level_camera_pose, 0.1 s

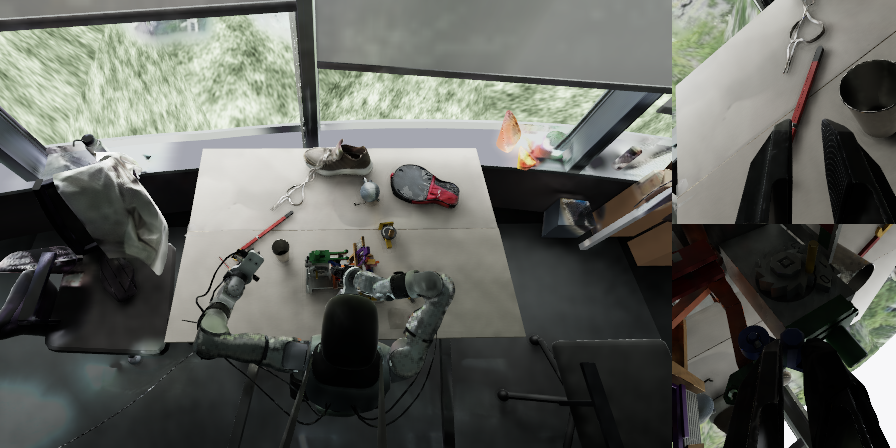R 22 995 359, -52 71 48, -82 -56 -5, 11. L -229 998 413, 21 43 88, 77 48 -42, 15. Camera 1154, 2 89 46, 100 -2 0
R506749340448571548418444495011 L443750353521543588577548458015

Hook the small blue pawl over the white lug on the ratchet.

R506749340449571548418444495000 L443749353521543588577548458015
